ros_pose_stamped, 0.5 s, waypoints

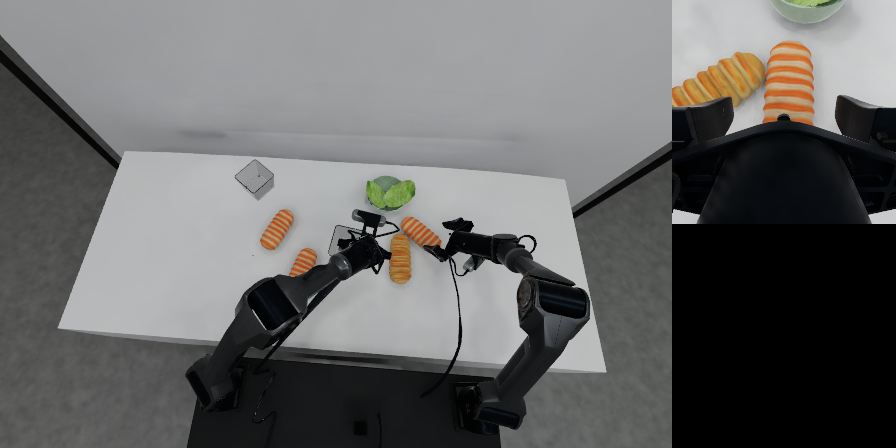R 437 -245 92, 40 52 -75, 79 -61 0, 91. L 376 -22 123, 37 -3 -93, 19 98 5, 3. Camera 51 44 1047, 39 2 -92, 7 -100 1
right_pose: {position: {x: 0.4368, y: -0.2454, z: 0.0924}, orientation: {x: -0.840, y: -0.414, z: -0.315, w: 0.155}}
right_gripper: {position: 0.0912}
left_pose: {position: {x: 0.3757, y: -0.0222, z: 0.1232}, orientation: {x: 0.096, y: 0.977, z: 0.005, w: 0.190}}
left_gripper: {position: 0.0026}

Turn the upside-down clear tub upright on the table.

right_pose: {position: {x: 0.4419, y: -0.2505, z: 0.0693}, orientation: {x: -0.848, y: -0.405, z: -0.309, w: 0.145}}
right_gripper: {position: 0.0898}
left_pose: {position: {x: 0.3782, y: -0.0180, z: 0.1026}, orientation: {x: 0.104, y: 0.977, z: 0.040, w: 0.181}}
left_gripper: {position: 0.0000}
